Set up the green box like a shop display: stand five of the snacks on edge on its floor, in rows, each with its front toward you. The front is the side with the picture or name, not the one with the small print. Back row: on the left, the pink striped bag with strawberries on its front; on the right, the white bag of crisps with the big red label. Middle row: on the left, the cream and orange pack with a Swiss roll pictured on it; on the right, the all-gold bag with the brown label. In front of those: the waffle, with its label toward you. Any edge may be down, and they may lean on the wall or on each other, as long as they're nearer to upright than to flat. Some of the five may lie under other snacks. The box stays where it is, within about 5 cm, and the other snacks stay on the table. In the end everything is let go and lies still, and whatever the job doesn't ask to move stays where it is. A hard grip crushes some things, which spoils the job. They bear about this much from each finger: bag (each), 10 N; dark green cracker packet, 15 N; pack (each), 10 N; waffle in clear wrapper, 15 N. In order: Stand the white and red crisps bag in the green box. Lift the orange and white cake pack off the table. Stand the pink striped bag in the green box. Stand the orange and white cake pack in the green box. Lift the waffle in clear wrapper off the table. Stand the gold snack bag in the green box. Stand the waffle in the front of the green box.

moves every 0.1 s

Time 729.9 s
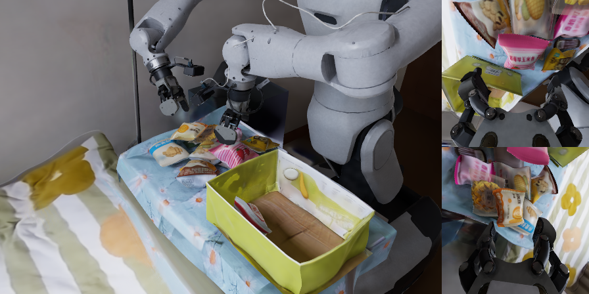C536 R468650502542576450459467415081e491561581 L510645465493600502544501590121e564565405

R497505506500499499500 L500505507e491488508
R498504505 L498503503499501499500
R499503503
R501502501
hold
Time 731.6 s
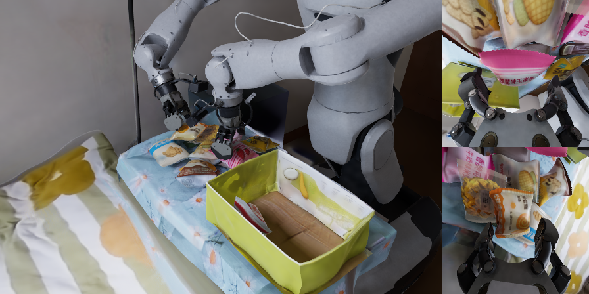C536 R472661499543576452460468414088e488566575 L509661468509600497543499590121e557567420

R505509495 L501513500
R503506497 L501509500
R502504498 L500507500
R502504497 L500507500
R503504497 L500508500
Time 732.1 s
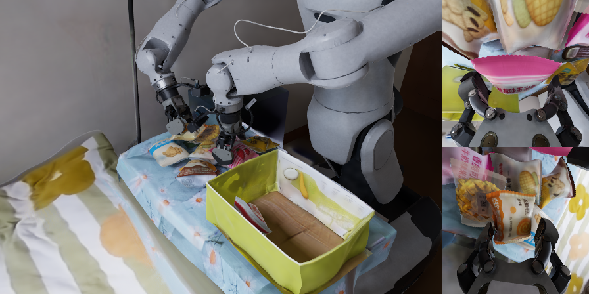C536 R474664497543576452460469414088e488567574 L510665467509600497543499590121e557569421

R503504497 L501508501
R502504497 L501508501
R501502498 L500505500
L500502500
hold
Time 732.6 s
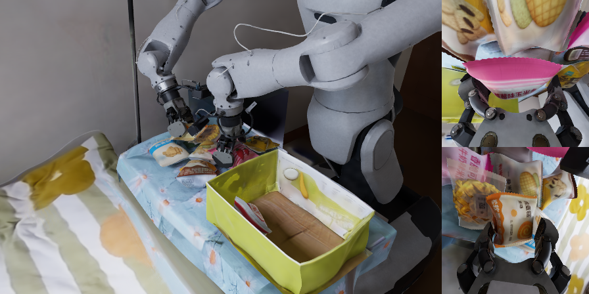C536 R475665496543576452460469414088e488568573 L510667467509600497543499590121e558570422

hold
R500500500501500500495 L499503500500500501495
R500500500501500500495 L500506500500500501495
R500499499500500500495 L501505500500500500495
R499499499500500500495 L500502499500500500495
R500499499500500500495 L500501499500500500495
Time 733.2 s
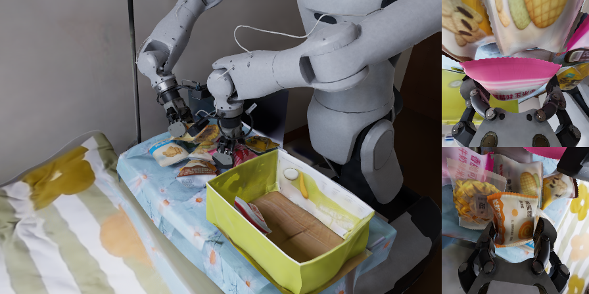C536 R475666497543576452460469414082e488568573 L510668468508600497544499590116e558571422

R500500499500500500495 L500501500500500500495
R500500500500500500495 L500501500500500500495
R500500500500500500495 L500501499500500500495
R500500500500500500495 L500501499500500500508
R500500500500500500495
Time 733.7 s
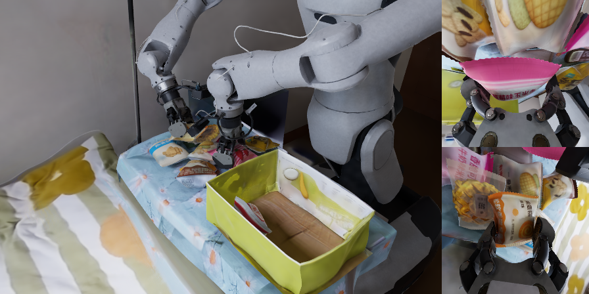C536 R475666496543576452460469414077e488568573 L510668468508600497544499590115e558571422

R500500500500500500495
R500500500500500500495
R500500500500500500508
R499495500499502501500 L501496500500499501500
R497491500497504502500 L501491500501498502500
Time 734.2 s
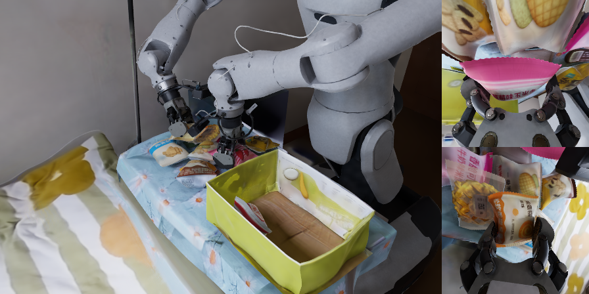C536 R474665496542576451459468415075e489567575 L510668467507600497543499590115e558570420

R494480499493508504500 L501480501503496504500
R492472499491512506500 L499470503504495507500
R494471499490514506500 L500462500506494508500
R495472499489515506500 L501459496508494509500
R498479497490514506500 L499461488509494508500
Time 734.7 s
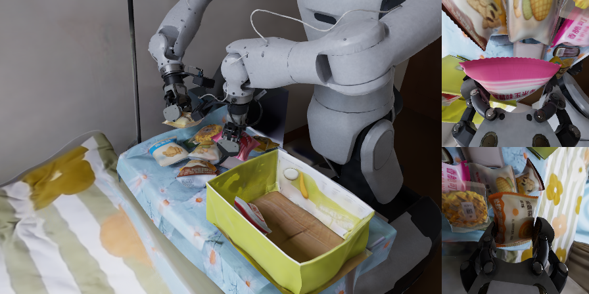C536 R471652494521569431446449433075e496561588 L511653466495600506533496594115e564565406

R501485496491513505500 L499463485509495506500
R503491496493509503500 L499472487507496505500
R504493496494509503500 L499472486508496505500
R503492494493512504500 L501470484510495505500
R506494495493510502500 L499472483508495505500
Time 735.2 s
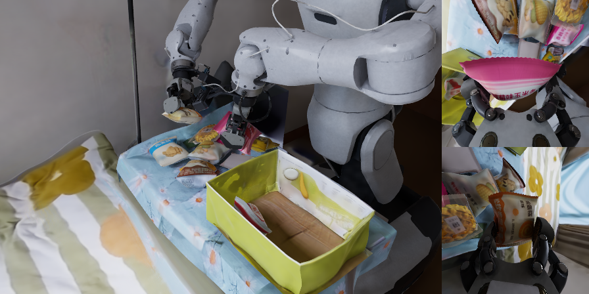C536 R470646490501560420439437453075e501558594 L511639457485597520526484595115e576561391

R505494496493509503500 L502476480506494505500
R503492494492512504500 L505477476506493506500e535503476
R505494495494509502500 L504482478505493504500e529504482
R507495495494508502500 L507489478503492503500
R503493493492511504500 L510491473502490505500
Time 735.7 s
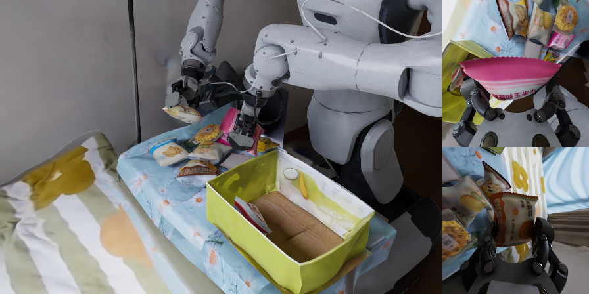C536 R470641486481547414437427474075e503558595 L513632445475594524515479597115e590562382

R506495494494509502500 L509493474501491504500
R507495494494509502500 L510493473501491504500
R504492492492511504500 L510492471501490505500
R507495493493508502500 L511494472501490504500
R507495491494508502500 L511494474501490504500e533503493
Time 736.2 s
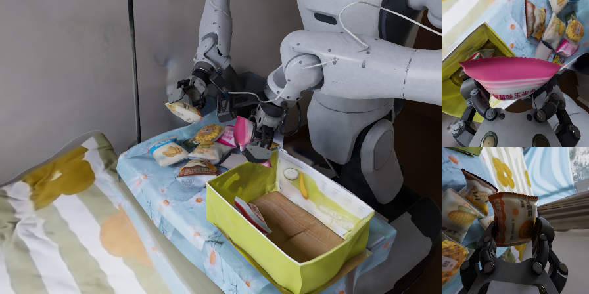C536 R471638483465536414438422492075e502560595 L518630432465591520501479598115e605561376

R503493490493511504500 L511493471501489504500
R506494489493509503500 L510494473501490504500
R506496486494509502500 L510497473500491505500
R502494483493512504500 L512499470500489505500
R505495484494509503500 L510500475500491504500
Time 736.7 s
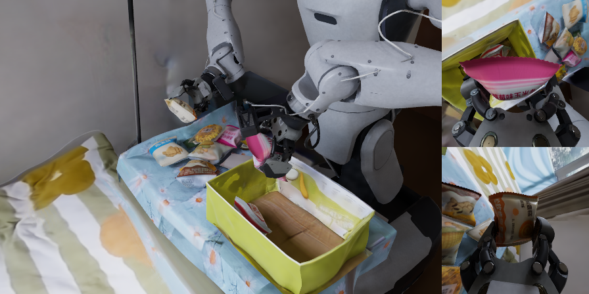C536 R470633477443521420447417516075e498569587 L523629416454588512483478596115e623561374

R505496483494509502500e498527484 L510507478498492505500
R501493482493513504500e500534480 L511514477495491507500
R502495484494509503500 L511513483496493504500
R504497484495508502500 L511516487497494504500
R498494484494512504500 L509520482494493507500
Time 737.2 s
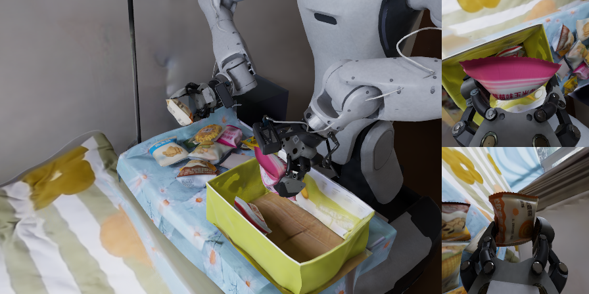C536 R469630470428509432458416533075e497581578 L527635405443582498472482594115e633562375

R502494483494509503500e511534482 L512520485495494504500
R502495483494510503500e517537483 L512520487496494504500
R499496487494513503500 L509518484495493506500e514511506
R502496485494510502500 L512521485496493504500e512512506
R501496486494508502500 L508516487497494504500
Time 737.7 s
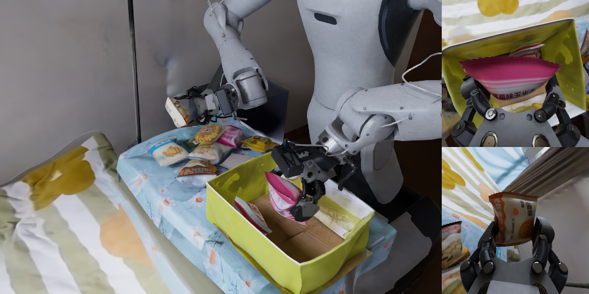C536 R469627464417499444470417547075e502596568 L532644397438577486463487592115e639565377

R500497489495507502500e525528487 L506512488497495503500
R500497490496506502500e528528491 L505510490497496502500
R500501496497506500500 L504508493497497502500
R500501496498505500500 L503506495498498502500
R500499496499504501500 L501505496499498502500
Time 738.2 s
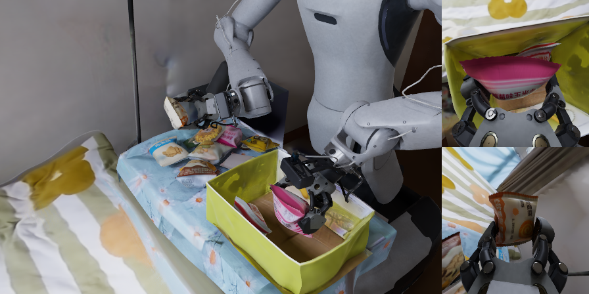C536 R468625459411493454478419555075e511606563 L535650392435573477458490590115e641568379

R500499496499504501500e521515495 L501504496
R500499496498503501500e525517495 L501504496499498501500
R500501497498504500500 L500503496499498502500
R500501498499503500500 L500503498
hold
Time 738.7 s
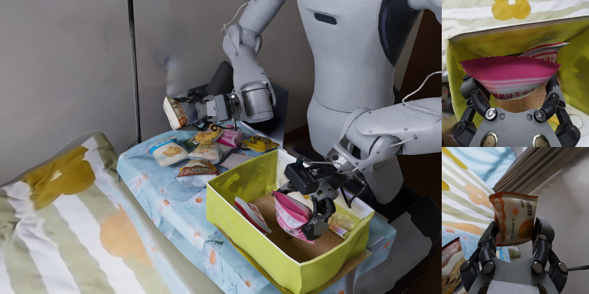C536 R468624457410490459482420558075e518611560 L536652390435571475456491589115e642569379

Re508504500 L498499500
Re507503500 L498498501
L498498501
L498498501
L498498501
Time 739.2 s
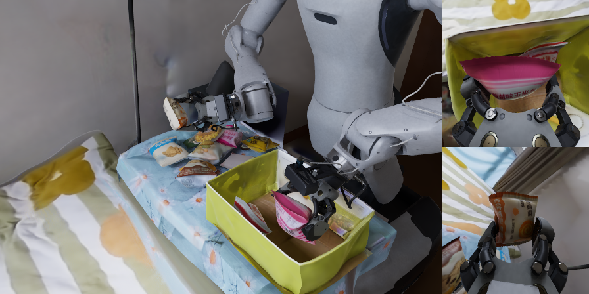C536 R468625457409490459482420558075e519612560 L536652390435572475456491589115e642569379

L498498500
L498498501
L498499501
hold
hold
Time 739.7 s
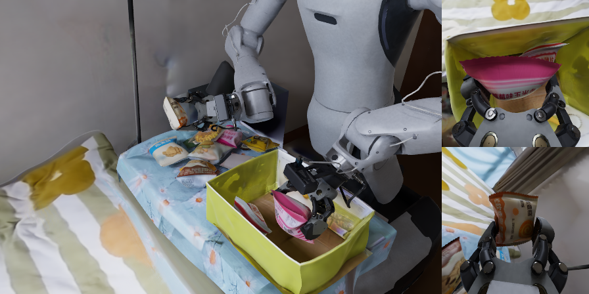C536 R468624457409490459482420558075e520612560 L535652391434571475456491589115e642569379

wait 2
L499506498499500502500
L498512496498501503500
L499521494497502504500
L499524493497502505500
L500524494498502504500
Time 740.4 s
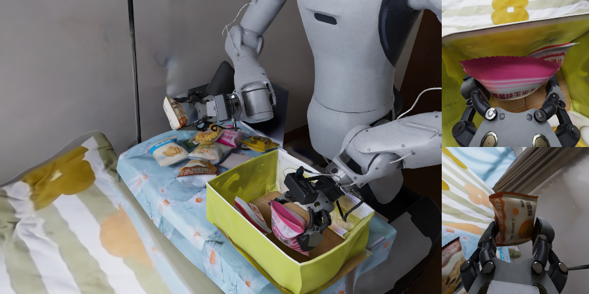C536 R468624457409490459482420558075e520612560 L533658388428565474459491591115e641573381

L501516497
L500512497499500502500
L498511498
L499512498499501501500
L499509498
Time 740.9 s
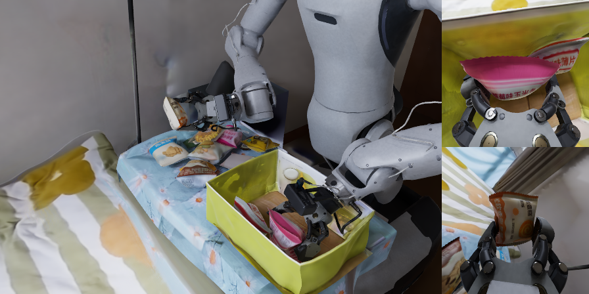C536 R468624457409490459482420558075e520612560 L532664387426562474460491591115e639576382

L500509498
L500507499
L500506499
L499507499
L499506499
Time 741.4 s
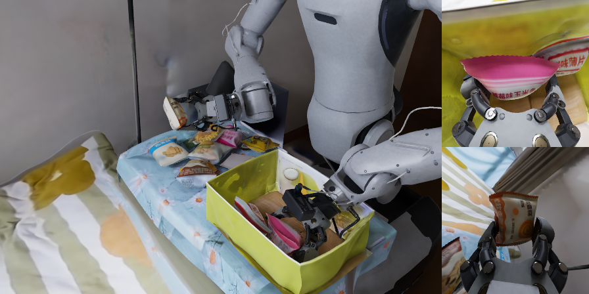C536 R468624457409490459482420558075e520612560 L532666386426562474460491591115e638578382

L501504500
L502503501
L502502501
L502502501
L502502501
L502502501
L501502500
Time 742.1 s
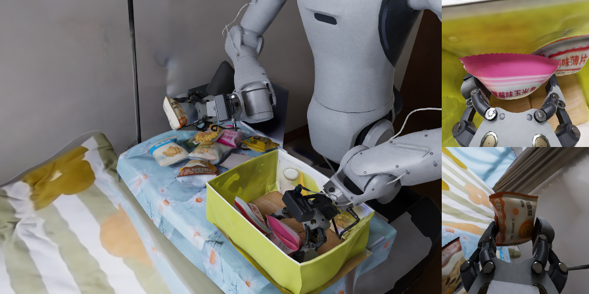C536 R468624457409490459482420558075e520612560 L532667386426562474460491591114e638578382

hold
hold
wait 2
L500499500500500501514
L501499501500500501507
L504496501500500500505
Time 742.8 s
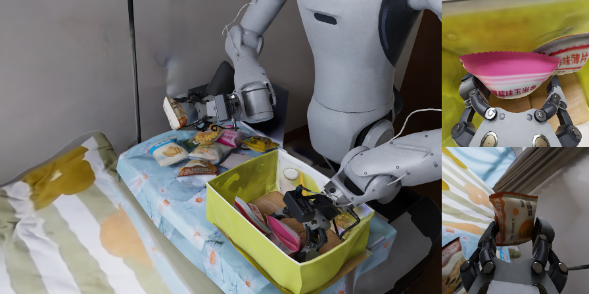C536 R468624457409490459482420558075e520612560 L532667386426562474460491591119e638578382

L507493501
L514484505501499500500
L519476508
L514463509504495498500
L507455509507492497500
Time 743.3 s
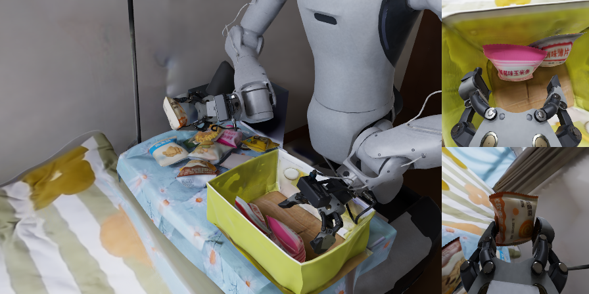C536 R468624457409490459482420558075e520612560 L540657389429565473455488588120e644571381

L488452516510492499500
L477457520511493500500
L469466523510495503500
L468475523508496504500
L470481522508497503500
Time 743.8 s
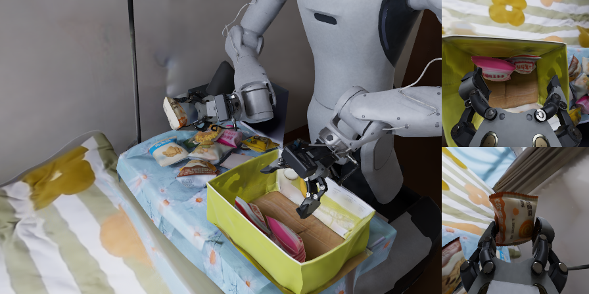C536 R468624457409490459482420558075e520612560 L531642397432569475446475580120e641571380

L479486515505499502500
L480486514505498502500e488515504
L477486518507496502500e483519506
L471483522508496503500
L481488513505498502500
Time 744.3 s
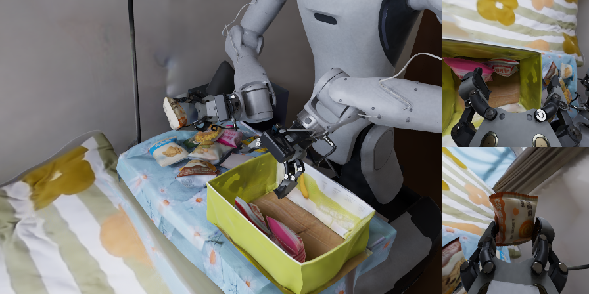C536 R468624457409490459482420558075e520612560 L518635407431570481443464574120e630579381

L480486513505498503500
L476486516507497502500
L470481520507497502500
L480486511503498502500e470484493
L480487512503499502500
